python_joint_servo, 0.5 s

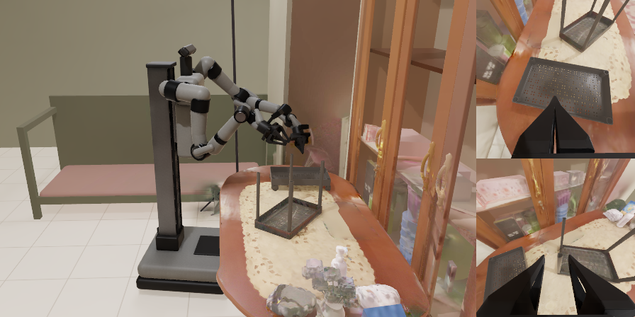R joints 8 2 17 -149 18 76 19, 529 -317 287, 84 -32 -44, -36 -93 -1, 40. L joints -41 15 -42 -74 14 29 -45, 617 -59 156, 20 -71 -67, -96 -28 1, 0. Torso joints 541. Base. Camera 502 -2062 842, -10 93 -34, 99 10 0
right.servo_j([0.148, 0.042, 0.303, -2.604, 0.313, 1.329, 0.330])
right.gripper.move(0.040)
left.servo_j([-0.715, 0.259, -0.736, -1.297, 0.248, 0.500, -0.793])
left.gripper.move(0.000)
torso.move(0.541)
base.move(0.000, 0.000, 0.000)

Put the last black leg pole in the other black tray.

right.servo_j([0.158, 0.043, 0.303, -2.604, 0.311, 1.321, 0.339])
left.servo_j([-0.701, 0.250, -0.736, -1.278, 0.233, 0.480, -0.791])
torso.move(0.542)
